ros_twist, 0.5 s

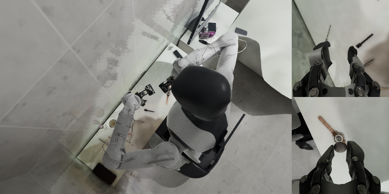R 231 -142 82, -3 40 -92, 95 -26 -14, 27. L 326 44 135, -3 -43 -90, -94 32 -13, 36. Camera 144 247 1383, 13 -17 -98, -78 -62 0

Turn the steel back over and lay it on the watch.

right_twist: {linear: {x: -0.023, y: -0.031, z: -0.051}, angular: {x: -0.33, y: -0.14, z: 0.13}}
right_gripper: {position: 0.022}
left_twist: {linear: {x: 0.007, y: 0.000, z: -0.023}, angular: {x: 0.29, y: 0.03, z: 0.05}}
left_gripper: {position: 0.036}
